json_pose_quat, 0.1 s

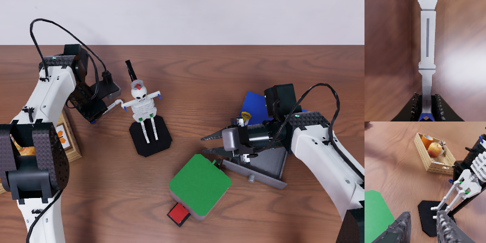R 316 -54 197, -3 96 -27, 90 15 42, 25. L 480 262 37, 5 -6 -100, -74 -68 1, 6. Camera 74 -4 803, 44 1 -90, 0 -100 -1
{"right": {"position": [0.316, -0.054, 0.197], "rotation": [0.331, -0.411, -0.681, -0.507], "gripper": 0.025}, "left": {"position": [0.480, 0.262, 0.037], "rotation": [0.020, 0.915, -0.402, 0.033], "gripper": 0.006}}

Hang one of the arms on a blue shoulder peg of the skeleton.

{"right": {"rotation": [0.332, -0.410, -0.681, -0.508]}, "left": {"position": [0.481, 0.264, 0.061], "rotation": [0.016, 0.915, -0.402, 0.042], "gripper": 0.000}}
